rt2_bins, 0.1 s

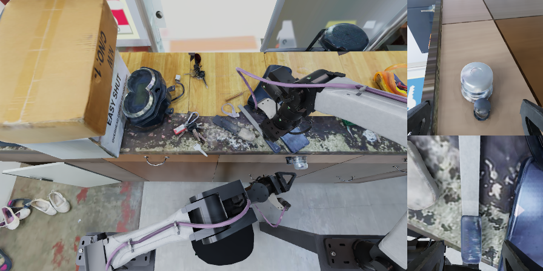R 345 -131 233, -1 0 -100, 55 -83 0, 49. L 219 -209 107, 41 -90 -15, 0 16 -99, 77. Camera 110 90 797, 37 1 -93, 1 -100 -1

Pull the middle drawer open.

0 128 128 128 128 128 128 116 129 126 128 128 128 128 40
